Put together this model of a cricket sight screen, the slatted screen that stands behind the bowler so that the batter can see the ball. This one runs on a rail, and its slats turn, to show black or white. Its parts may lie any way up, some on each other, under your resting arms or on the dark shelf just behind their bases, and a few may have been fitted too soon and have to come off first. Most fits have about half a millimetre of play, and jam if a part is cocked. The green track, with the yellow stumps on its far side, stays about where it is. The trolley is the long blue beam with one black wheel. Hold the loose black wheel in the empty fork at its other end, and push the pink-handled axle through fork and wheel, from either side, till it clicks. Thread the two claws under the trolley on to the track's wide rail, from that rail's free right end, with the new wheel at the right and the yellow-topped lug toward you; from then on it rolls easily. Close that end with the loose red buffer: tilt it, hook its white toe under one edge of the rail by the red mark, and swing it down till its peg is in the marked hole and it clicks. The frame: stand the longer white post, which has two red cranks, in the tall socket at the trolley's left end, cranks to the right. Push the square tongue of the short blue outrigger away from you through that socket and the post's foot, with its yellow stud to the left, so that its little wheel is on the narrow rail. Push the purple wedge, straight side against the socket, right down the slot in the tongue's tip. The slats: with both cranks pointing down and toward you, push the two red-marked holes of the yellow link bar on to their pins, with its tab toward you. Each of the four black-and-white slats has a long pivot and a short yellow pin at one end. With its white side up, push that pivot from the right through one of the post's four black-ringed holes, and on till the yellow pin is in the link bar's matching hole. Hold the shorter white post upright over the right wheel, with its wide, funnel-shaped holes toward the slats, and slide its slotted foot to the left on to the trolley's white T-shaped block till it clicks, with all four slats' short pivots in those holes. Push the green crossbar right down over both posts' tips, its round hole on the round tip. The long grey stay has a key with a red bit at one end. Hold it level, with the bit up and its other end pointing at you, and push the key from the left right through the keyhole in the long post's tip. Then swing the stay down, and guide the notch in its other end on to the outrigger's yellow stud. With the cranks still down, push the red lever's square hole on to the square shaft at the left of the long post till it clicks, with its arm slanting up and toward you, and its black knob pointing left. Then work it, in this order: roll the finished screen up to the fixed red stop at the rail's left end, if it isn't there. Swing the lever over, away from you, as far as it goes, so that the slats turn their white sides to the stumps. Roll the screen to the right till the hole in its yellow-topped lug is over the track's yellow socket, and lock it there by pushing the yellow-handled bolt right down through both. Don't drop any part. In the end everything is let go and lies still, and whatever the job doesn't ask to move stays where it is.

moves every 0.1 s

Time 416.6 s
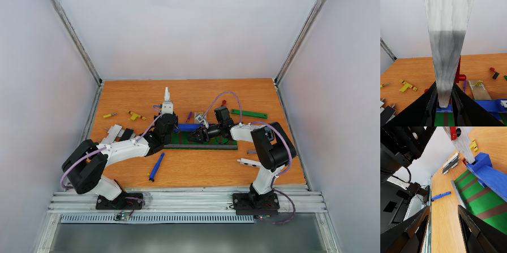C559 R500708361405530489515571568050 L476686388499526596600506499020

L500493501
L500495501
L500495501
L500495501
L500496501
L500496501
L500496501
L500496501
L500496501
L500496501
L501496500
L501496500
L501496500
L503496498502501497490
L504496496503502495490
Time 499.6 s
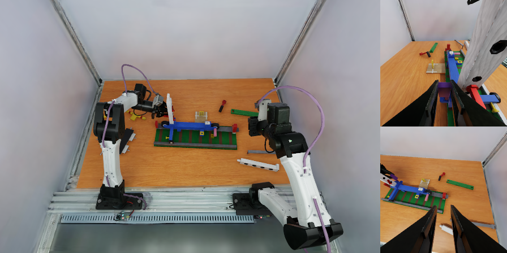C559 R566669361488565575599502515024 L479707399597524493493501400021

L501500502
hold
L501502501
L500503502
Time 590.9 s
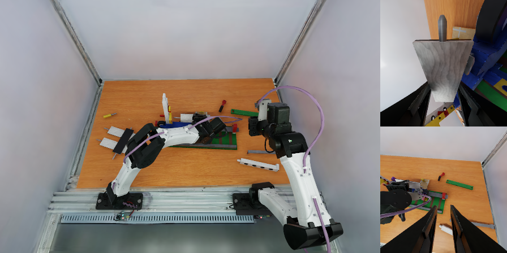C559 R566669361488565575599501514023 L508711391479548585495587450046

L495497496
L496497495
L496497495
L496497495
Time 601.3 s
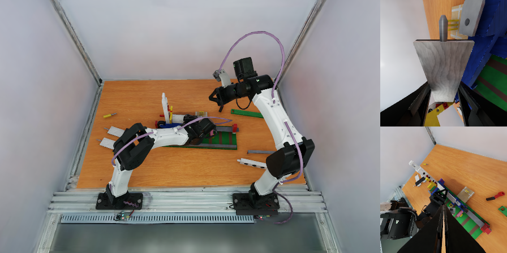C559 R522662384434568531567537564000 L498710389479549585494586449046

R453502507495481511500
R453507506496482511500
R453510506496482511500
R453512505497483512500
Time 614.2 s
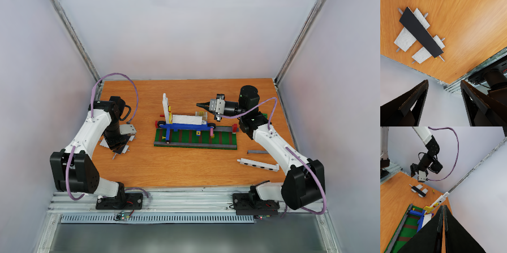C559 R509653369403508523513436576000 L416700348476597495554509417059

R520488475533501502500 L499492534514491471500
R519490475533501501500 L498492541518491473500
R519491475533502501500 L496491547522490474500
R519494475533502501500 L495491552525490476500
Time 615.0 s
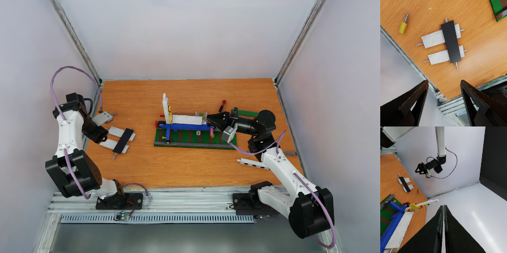C559 R518649352403490521515405528000 L400697357501598517580510441059

R517504475530505500500 L494506567531487481500
R515507479525505500500 L506523559527488481500
R513508483521505500500 L515531552524490481500
R510506489516505500500 L520528545520494483500
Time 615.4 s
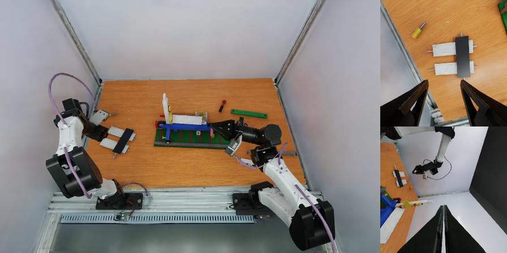C559 R522650343403484519517401500000 L396706365505594535590511459059

R508506495510505500500 L522519538518497485500
R506505499506504500500 L522510535517500488500
R505506502503504499500 L523509529515502489500
R505507503501504499500 L525507525514503489500
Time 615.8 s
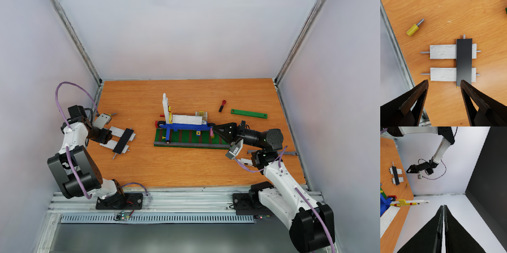C559 R523650341403482517517402491000 L398713366506592540593509465059

R505508504500504499500 L524503525513504490500
R505509504499504500500 L523500525513504490500
R505509505498504500500 L522499525512505490500
R504509505498504500500 L522500524511505490500
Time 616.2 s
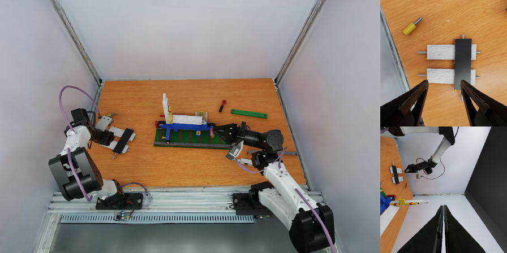C559 R523650340403481517517402489000 L399716366506591542594509467059

R505507505499504500500 L523501523511505490500
R505507505499504499500 L524501522511505490500
R504507505498504499500 L523499523511506490500
R504507505498504499500 L520495524511506491500
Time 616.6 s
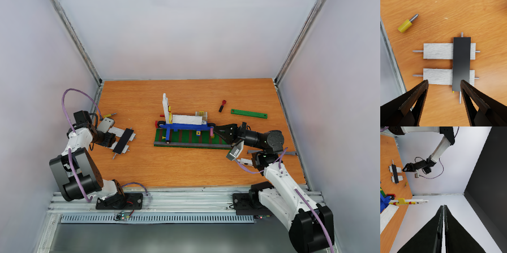C559 R523650340403481518517402487000 L401718365507591542594508468059

R503507505497504500500 L519493525511506491500
R502507506496503500500 L519493524510506491500
R501505506497503500500 L519494523510506491500
R501501505 L519494523509506491500
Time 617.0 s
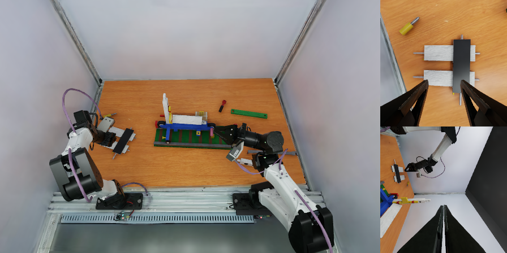C559 R524652341404482520516402489000 L401717367507590544594509467059

R501500504 L518494521509506491500
R501498502 L514496517507505492500
R500498500 L510497512505504493500
R500498499 L507496509504503495500
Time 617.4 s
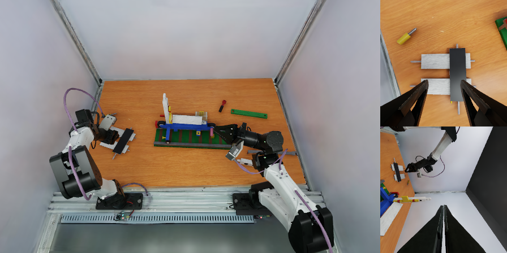C559 R524653342404482522516402490000 L404717370513587548593505464059

R500498499 L505496505503502497500
R500498498 L502496503
R500498499 L501497502
R500498499 L500498500
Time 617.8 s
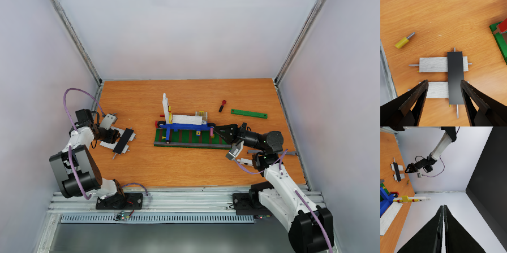C559 R524653342404482522516402490000 L406717372516585550593504463059

R499498499 L499498500
R499499499 L499498500
R500499499 L499498500
R500498499 L498498500
L498498500
L498498500
L498498500
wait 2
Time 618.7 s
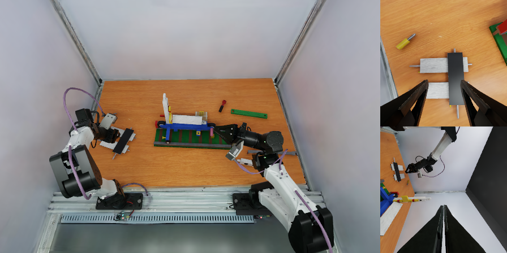C559 R524653342404482522516402490000 L405716372516585550593504463059

hold
L504508493499500500500
L508515489498499499500
L511520486
L513524484497500499500
L510522487
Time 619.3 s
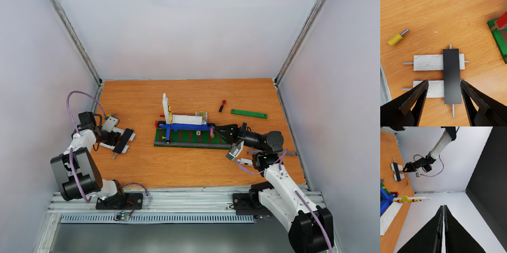C559 R524653342404482522516402490000 L408719369517586548593503463059

L507517490
L505515492499499499500
L505514491
L506514491
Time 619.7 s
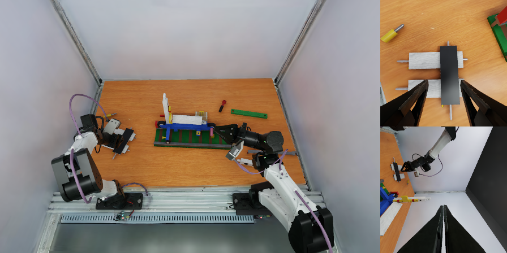C559 R524652342404482522516402490000 L409722367517586548593502463059

L507515490
L507515490
L505513492
L504511493
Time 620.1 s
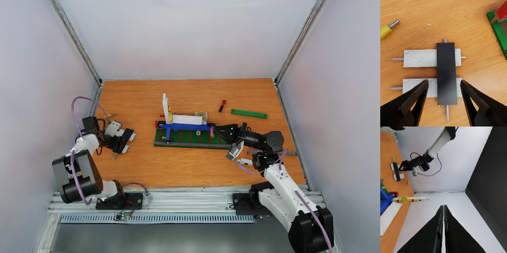C559 R524652342404482522516402489000 L411723366518586548593502463059

L503509495
L503508495
L502509495
L502509494
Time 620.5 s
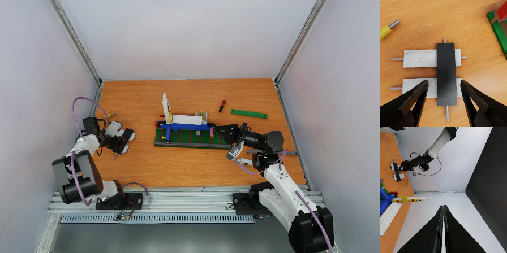C559 R524652342404482522516402489000 L411724365518586548593502463059

L502508495
L501505497
hold
hold
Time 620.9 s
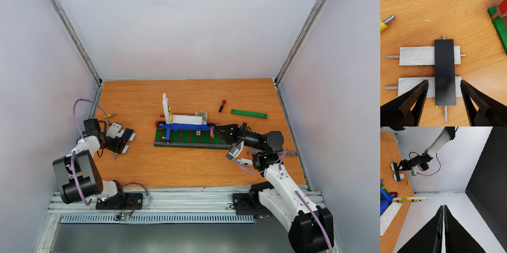C559 R524652342404482522516402489000 L411725364518586548593501463059

hold
hold
hold
L501501499499500500512
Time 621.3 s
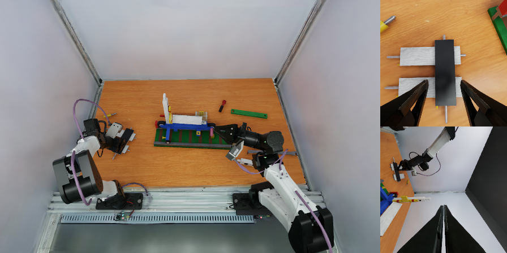C559 R524652342404482522516402489000 L411725365517586548593502463061

L501501499499500500512
L501501499499500500508
L500500499
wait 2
L500503504500499501500
L500505509502498502500
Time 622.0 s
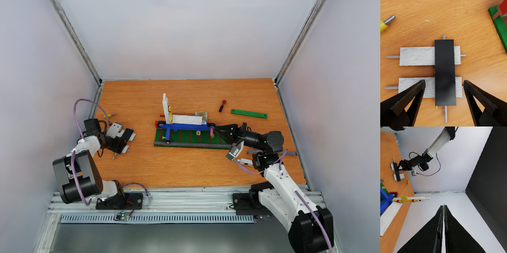C559 R524652342404482522516402489000 L411726365517586548593502464070

L502507512502498502500
L503510512502498502500
L502511511
L501511511
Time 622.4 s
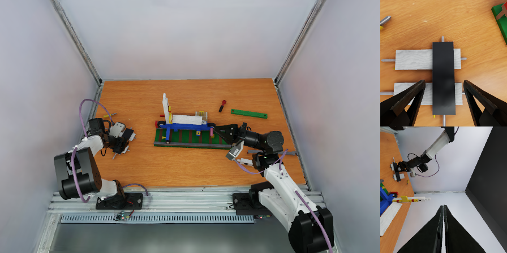C559 R524652342404482522516402489000 L413728367515586548593503464070

L499510510
L499509510
L499508509
L500508507
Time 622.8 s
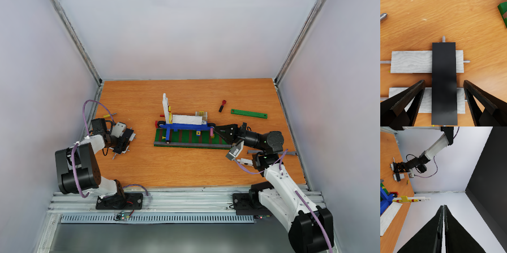C559 R524652342404482522516402489000 L413731369515586548594504465070

L501509506501500500500
L501509505
L500506504
L500504504
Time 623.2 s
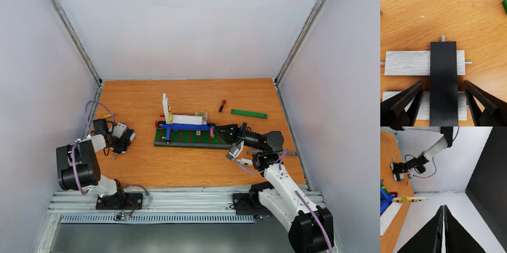C559 R524652342404482522516402489000 L414733369515586548594503465070

L500501503
L500501503
L500502502
L499502502
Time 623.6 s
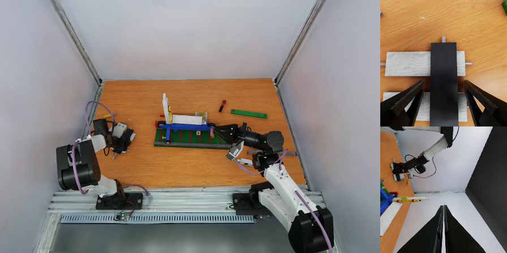C559 R524652342404482522516402489000 L414733370515586549594504465070

L499502502
hold
hold
hold
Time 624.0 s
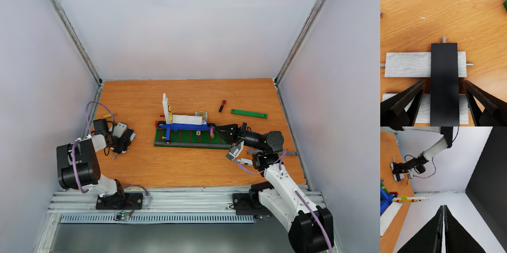C559 R524652342404482522516402489000 L414734370515586549594504465070

L500500500499500500465
L500500499499500500465
L500500499499500500476
L500499499499500500490
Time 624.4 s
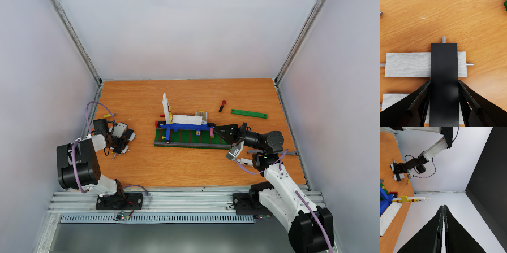C559 R524652342404482522516402489000 L413734370515586549594504465046

L500499499499500500490
L500499499499500500490
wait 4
R494499506502502502540 L501493496498500499490
R487498512504505504540 L503487492496500499490
R475503515503504504540 L503479493496500499490
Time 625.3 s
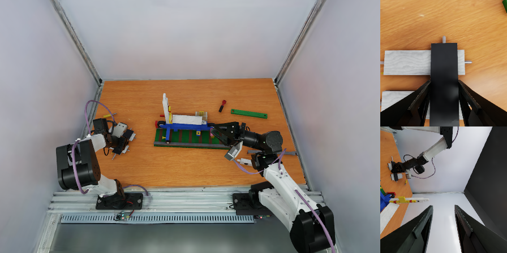C559 R522652341404480520517402487041 L414733368515588546594502465046

R466510518501504504534 L503472496497500498490
R474508516500505503529 L501474502
R477507513501506502516 L501468510
R480504509502506502500 L501464515502499497490
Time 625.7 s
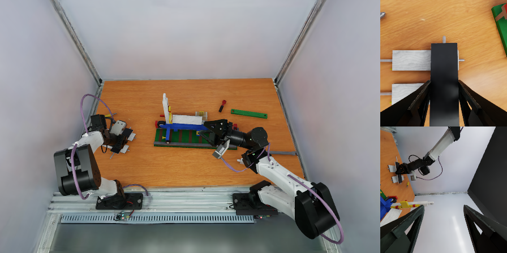C559 R512657345404481521518402491072 L414726368516589542594500465046

R480502504503503502500 L501462518502499497490
R482506504 L503456522504499496490
R488504504501503501500 L507456519504500495490
R489501501501502501500 L510455519503500493490
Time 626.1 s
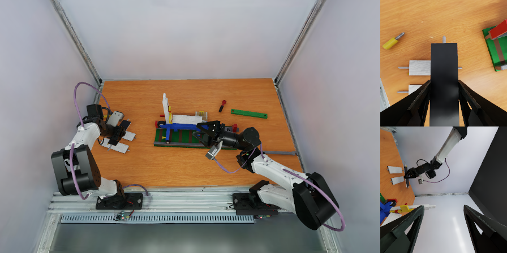C559 R507660345404481521517402491072 L414716373516589544594499466046

R492501501 L510463515503500494490
R495500502 L513463515503500492490
R498498502 L517464514502500491490
R499497501 L519458516503500490490
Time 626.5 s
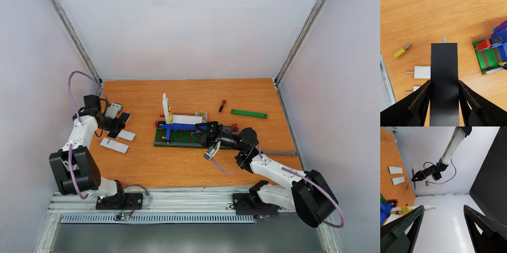C559 R505661345404482521517402491072 L416703378520587545594496467046

R499497501 L516465516504500491490
R499497500 L518465514503500490490
R500498501 L521466512502500488490
L525459515503501487490
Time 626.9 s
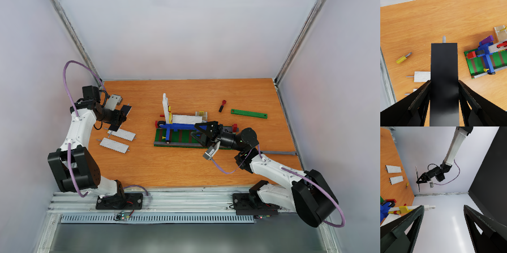C559 R505660345404480522518402490072 L420693381525585547594491467046

L522465514504501489490
L524465512503501488490
L527466510502501487490
L531461512502501485490
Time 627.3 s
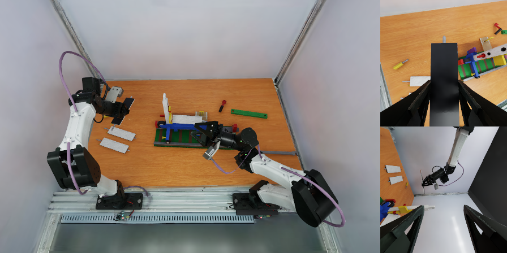C559 R505660345404480522518402490072 L426683384531582548593484467046

L526466511503501487490
L527466509503501486490
L530466507502502485490
L535461508501502483490
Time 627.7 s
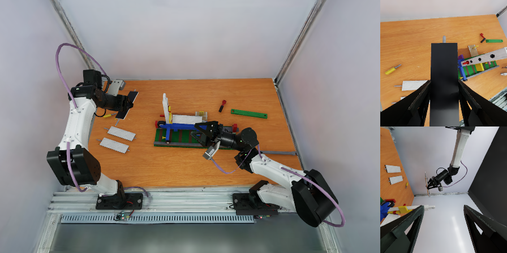C559 R505660345404480522518402490072 L433674386539578548591475467046

L530466508502502486490
L531466506502502485490
L533468504500503484490
L538463505500504482490
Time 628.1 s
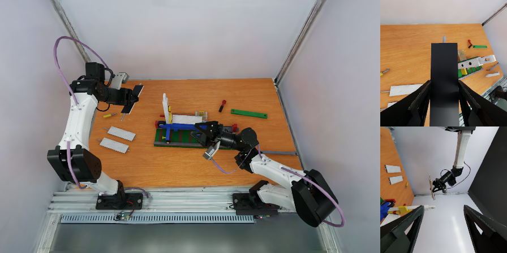C559 R505660345404480522518402490072 L440667387547575548588467466046

L532468505501504484490
L533469502500504484490
L535469500499504483490
L542464500498505481490
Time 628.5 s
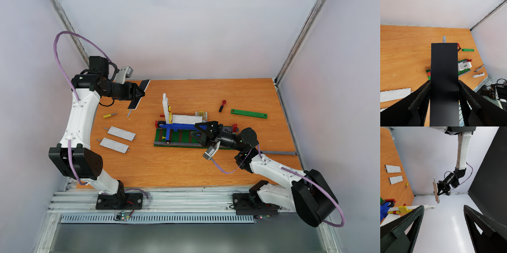C559 R505660345404480522518402490072 L449660387556570545583456465046

L535468501500505484490
L535469498498505483490
L536470496497506482490
L542466495496507481490
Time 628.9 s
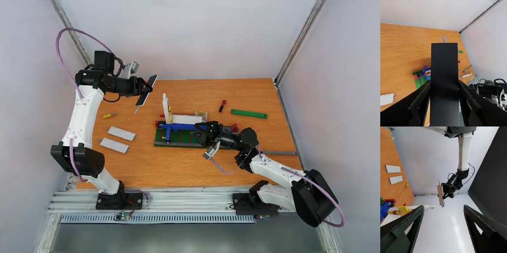C559 R505660345404480522518402490072 L460652386567563540574443464046

L546464492495509480490
L547464490494509479490
L543467489494509480490
L543470487493510480490
